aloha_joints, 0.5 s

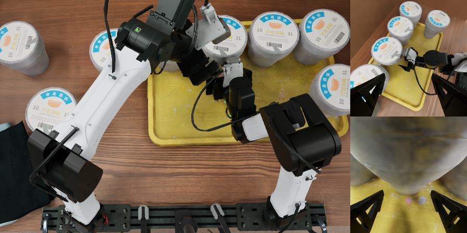R joints 18 115 34 57 8 3, 436 -132 50, 91 15 -39, 17 -99 0, 92. L joints -33 108 107 -55 24 25, 369 -57 263, 23 -61 -76, -91 -42 6, 94. Camera 19 16 897, 30 1 -95, -1 -100 -1
[-0.571, 1.881, 1.862, -0.953, 0.414, 0.433, 1.00, 0.323, 2.011, 0.599, 1.001, 0.141, 0.047, 0.99]

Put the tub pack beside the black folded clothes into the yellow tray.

[-0.425, 1.673, 1.617, -0.999, 0.439, 0.563, 1.00, 0.398, 1.674, 0.366, 0.879, 0.121, 0.047, 1.00]
